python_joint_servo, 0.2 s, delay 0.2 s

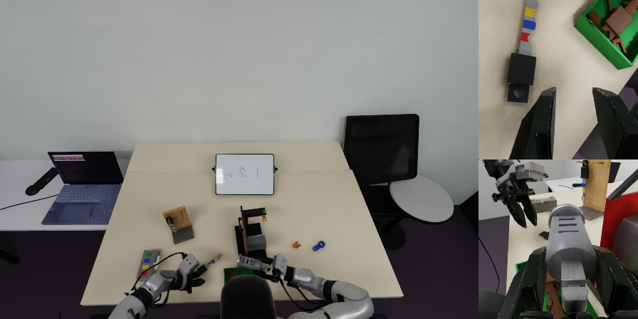R joints -48 -82 89 -19 63 -40 19, 229 -46 118, 32 94 -7, 94 -33 -3, 36. L joints -40 96 -54 -23 -79 29 -29, 212 159 58, 21 -61 -76, -72 -62 30, 29. Camera -55 12 1009, 67 -2 -75, -5 -100 -2
right.servo_j([-0.833, -1.432, 1.553, -0.329, 1.100, -0.703, 0.336])
right.gripper.move(0.036)
left.servo_j([-0.695, 1.669, -0.948, -0.400, -1.384, 0.510, -0.508])
left.gripper.move(0.029)

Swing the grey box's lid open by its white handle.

right.gripper.move(0.000)
left.servo_j([-0.340, 2.062, -1.233, -0.414, -1.693, -0.275, -0.338])
left.gripper.move(0.032)
